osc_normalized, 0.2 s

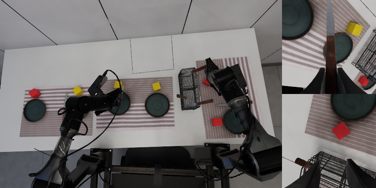R 362 -271 204, 30 -16 -94, -92 -30 -25, 33. L 270 160 229, 16 -40 -90, 52 -74 42, 15. Camera 146 -9 979, 20 8 -98, -5 -99 -9

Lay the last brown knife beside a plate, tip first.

[0.090, 0.136, 0.012, -0.060, -0.073, -0.006, 0.33, -0.023, 0.086, -0.045, 0.101, -0.054, -0.082, 0.80]
